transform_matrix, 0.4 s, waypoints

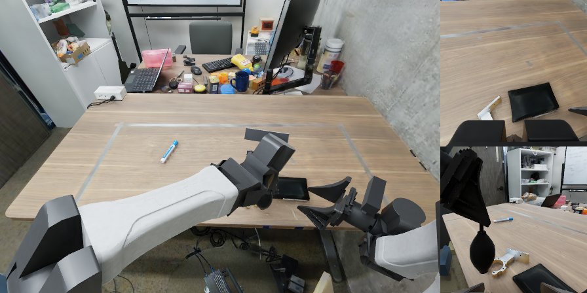R 328 -226 102, 60 80 0, 80 -60 -5, 74. L 352 -102 156, 71 -34 -61, -34 -93 12, 0. Camera 27 13 633, 69 2 -72, 2 -100 0
right matrix: 0.043 0.801 0.597 0.328 -0.029 -0.596 0.803 -0.226 0.999 -0.052 -0.002 0.102; gripper: 0.074
left matrix: 0.613 -0.338 0.714 0.352 -0.119 -0.933 -0.340 -0.102 0.781 0.124 -0.612 0.156; gripper: 0.000

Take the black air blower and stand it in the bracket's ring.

right matrix: 0.000 0.800 0.600 0.331 -0.004 -0.600 0.800 -0.230 1.000 -0.003 0.003 0.112
left matrix: 0.542 -0.389 0.745 0.367 -0.205 -0.921 -0.332 -0.079 0.815 0.027 -0.579 0.147
